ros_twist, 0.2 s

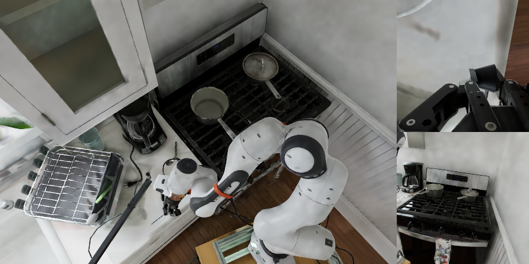R 273 373 48, -15 37 -92, -98 -18 9, 25. Camera 50 316 1198, 41 -16 -90, -37 -93 0

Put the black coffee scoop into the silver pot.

twist: {linear: {x: 0.161, y: -0.077, z: 0.081}, angular: {x: -0.06, y: 0.01, z: -0.07}}
gripper: {position: 0.000}
